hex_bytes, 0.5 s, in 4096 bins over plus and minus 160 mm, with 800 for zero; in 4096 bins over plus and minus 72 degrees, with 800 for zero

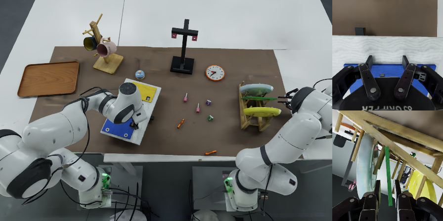R 648 1033 579, -96 22 18, -9 35 -93, 23. L -157 1058 453, 1 100 -1, -28 -1 -96, 66. Camera 1145, 0 90 44, 100 0 0

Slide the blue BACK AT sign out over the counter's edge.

800800800800800800BEC7128058048008008003FB
